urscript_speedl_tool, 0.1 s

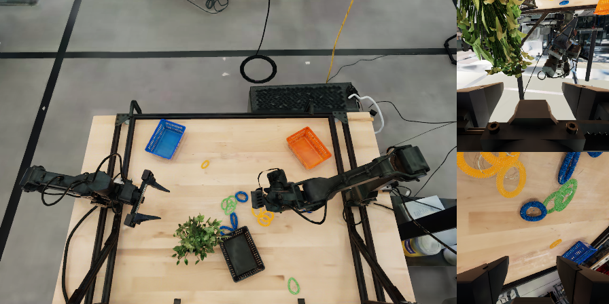R 106 961 271, -57 75 35, -82 -46 -34, 52. L -214 875 209, 97 2 -24, 24 -4 97, 80. Camera 1066, 0 91 41, 100 1 0

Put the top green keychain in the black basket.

speedl(in_tool([-0.001, 0.041, 0.088, 0.56, 0.39, 0.61]), a=5) # right
rq_move(109) # right
speedl(in_tool([0.000, 0.000, 0.000, 0.00, 0.00, 0.00]), a=5) # left
rq_move(0) # left
